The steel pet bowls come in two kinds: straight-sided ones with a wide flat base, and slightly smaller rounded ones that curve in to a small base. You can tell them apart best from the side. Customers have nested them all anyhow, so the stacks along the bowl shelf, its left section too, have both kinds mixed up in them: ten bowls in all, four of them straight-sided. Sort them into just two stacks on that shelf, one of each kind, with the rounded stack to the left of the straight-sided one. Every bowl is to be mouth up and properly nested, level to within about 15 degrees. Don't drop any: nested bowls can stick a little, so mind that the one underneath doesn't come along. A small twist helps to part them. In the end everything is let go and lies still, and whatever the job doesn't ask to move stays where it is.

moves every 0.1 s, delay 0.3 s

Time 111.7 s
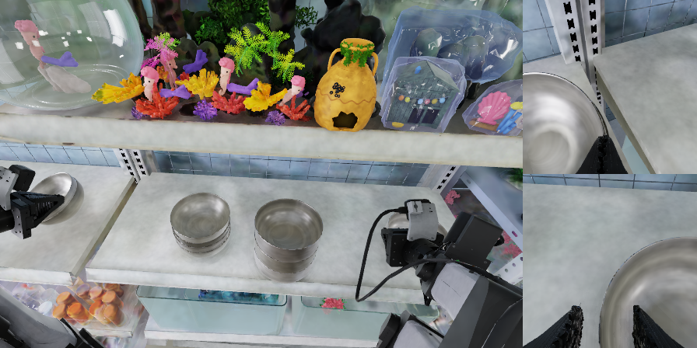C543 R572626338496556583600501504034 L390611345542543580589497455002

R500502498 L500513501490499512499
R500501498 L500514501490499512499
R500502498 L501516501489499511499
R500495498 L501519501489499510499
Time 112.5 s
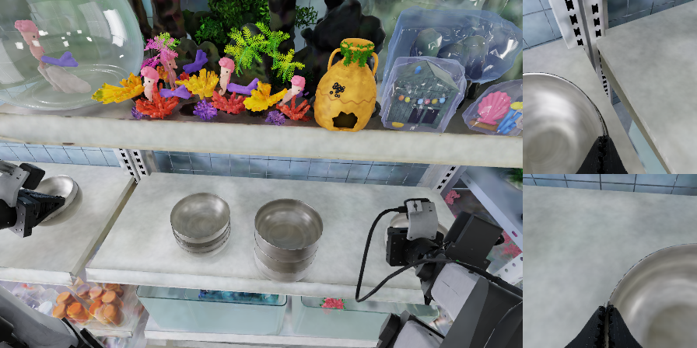C543 R571625338496556583600500505005 L390613345536555575589503455002

R472461492504487494496 L499525500493497508499
R470468490502486495496 L498523500494498508499
R468471488502486495496 L497518500495498507499
R467471486502487495496 L498514501496498506499
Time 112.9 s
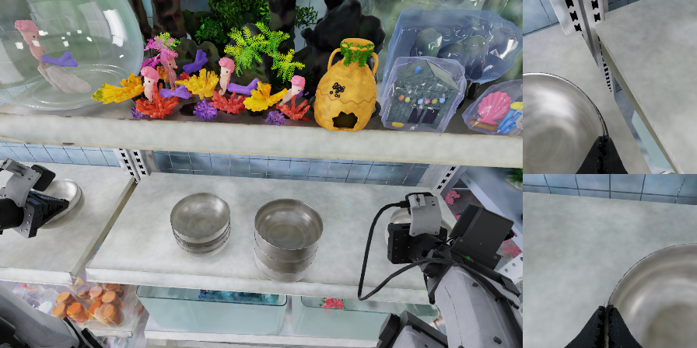C543 R568617336493555583600499509005 L390617345533561572589506455002

R464468486504486494496 L499513501496498504499
R465466485505486493496 L500512500496498504537
R468467484505487492496 L500512500497499503537
R472470484505488491496 L501512500496498503525
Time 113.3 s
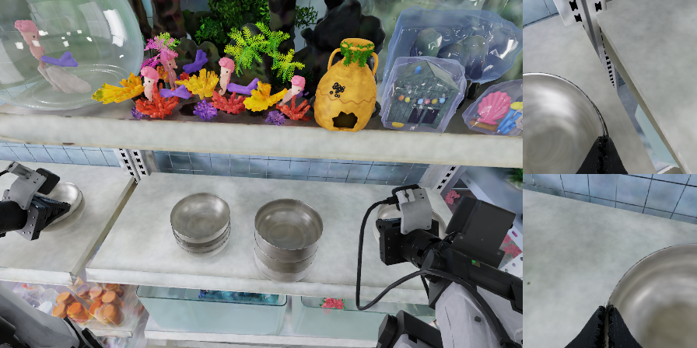C543 R557610332483554582597496523005 L390619345530563571589508455002

R473470483507489490496 L502514498495498501500
R476470484509489490496 L501512497495498500500
R481471486509492491496 L498507497497498500500
R487472490509494492496 L499507500497499499500
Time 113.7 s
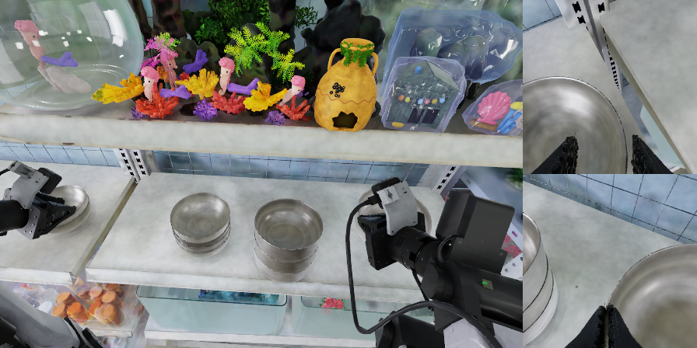C543 R544601327470551581591490540005 L390619345529564572589511455038

R491474493509496493496 L501508503496499498500
R496474495509498494496 L502509505496500497500
R500476498509501495496 L502509505497500497500
R504478501509504497496 L501511506496500497500
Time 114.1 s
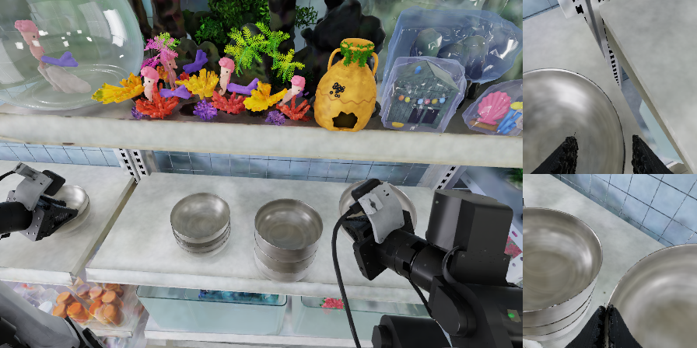C543 R535596321460549577582481555005 L390621345527566570589510456038

R506481503508505498496 L500512508496500496500
R509482505507506499496 L500513509495500496500
R509482505507505499496 L497509508497500497500
R507482505507504499496 L496508508497500497500
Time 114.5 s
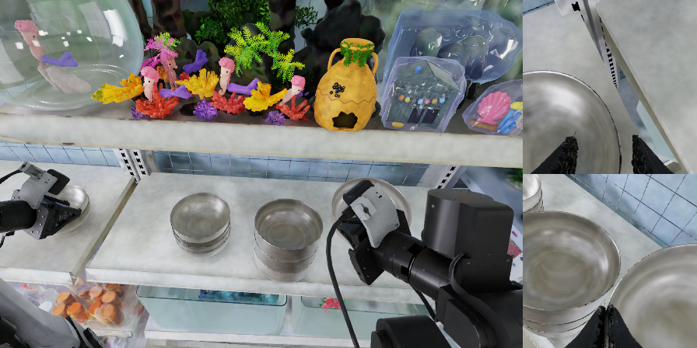C543 R532594319457549576577477559005 L391622346527567569589509456038

R506481505507504499496 L497508509497500497500
R505483504507503499496 L499510510496500496500
R504487504506502499496 L500510508497500497500
R502492503504501500496 L498508506497500497500
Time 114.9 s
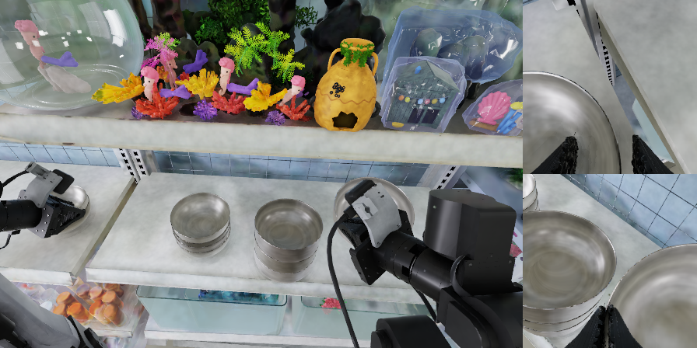C543 R533594319459548577579477557005 L391624348529569566590505456038

R501494503504501500496 L497506504
R500494503503500500496 L496505504
R500495502 L498505503
R500498502 L498505503
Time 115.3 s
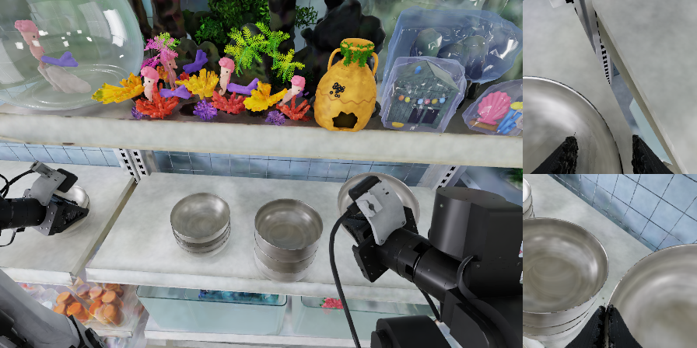C543 R533591319460546579580475555005 L392625349530570565590503456038

L500505502
L501503500
R498501499
R498501499
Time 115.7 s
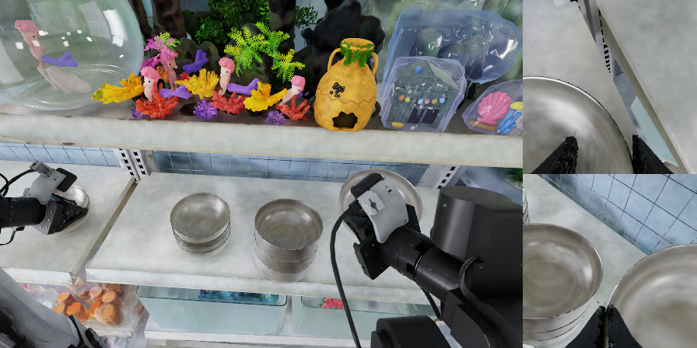C543 R534590320461544581580473553005 L391626350530570565590503456038

R498502499
R498501499 L502500499
R498502499 L502500499
hold
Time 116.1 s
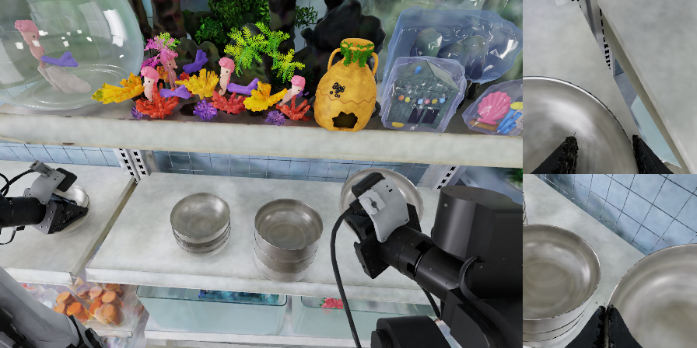C543 R534589320462544581580473553005 L390627350530570564590502456038

hold
hold
hold
R490495495500496501496 L503500500
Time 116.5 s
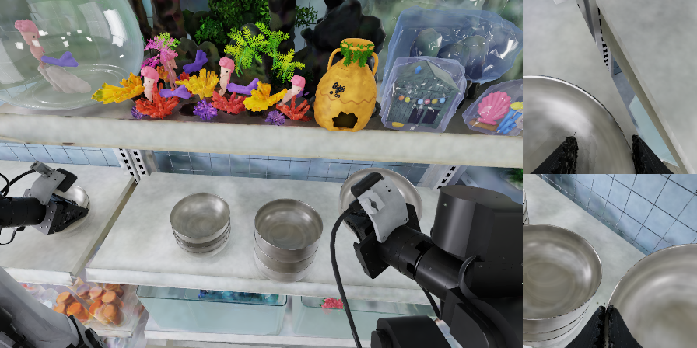C543 R534590320461544581580473553005 L391627350530571564590501456038

R481489490500492502496 L506500501
R471483489499489504496 L508500500
R469482492497491506496 L509500500
R478487499496497506496 L508500498
R477490505497500506496 L506500497
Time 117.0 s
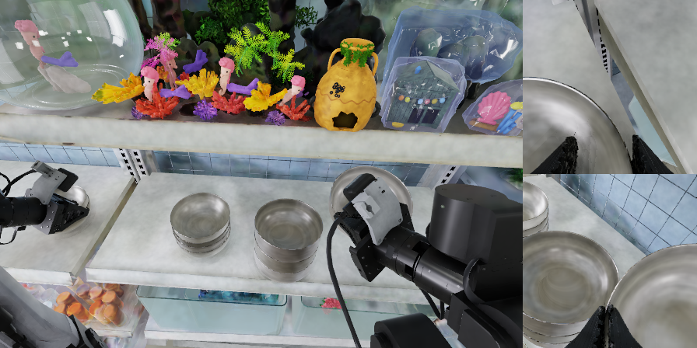C543 R528587317451543576573473562005 L391627350531571564589501455038

R474490508498501507497 L503498498
R475489508500500507497 L501497499502499502500
R474491511501501509497 L501496499502499502462
R473493514503502510496 L501496499502499502462
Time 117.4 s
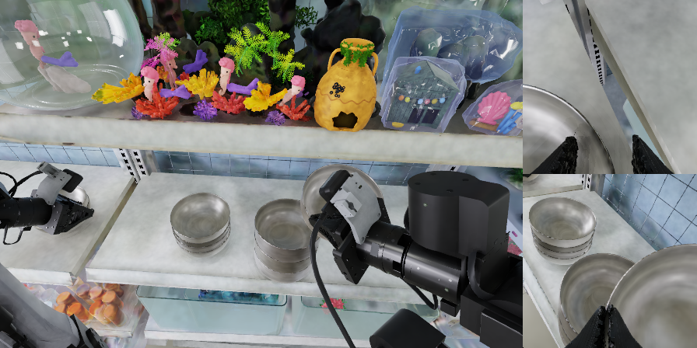C543 R516585314438545565563478575005 L394628350533571562589499455038

R471501514502501510497 L500495499502499502480
R471512514500500509497 L499496499502499502480
R482515514497503507497 L498496501502499502480
R487512511496503507497 L497496502
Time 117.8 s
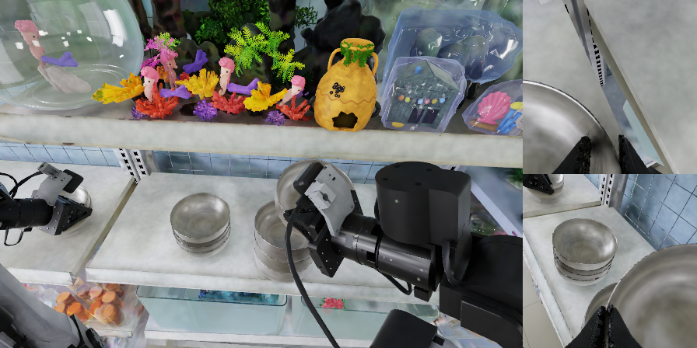C543 R508583314432542560559482579005 L394628350533571563589499455021

R493507507494503505497 L497491502
R496509504492503503497 L497486502
R499512501490502501497 L497481502
R501511501490502500497 L498478502
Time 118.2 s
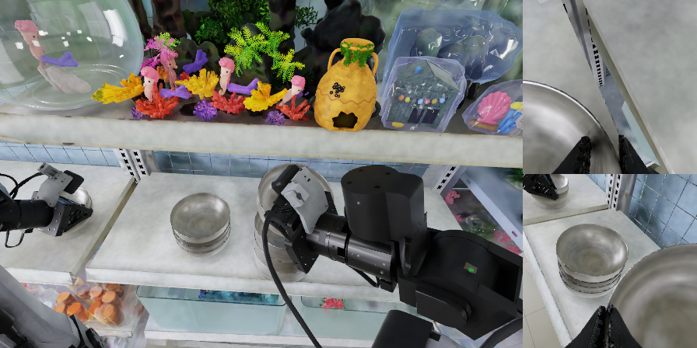C543 R500587317429541558558486580005 L395628349532571563590499456021

R502507501492503500497 L498482502
R503507499492503499497 L497485503
R503508498491502499497 L496488504
R503510498490502499497 L496490504
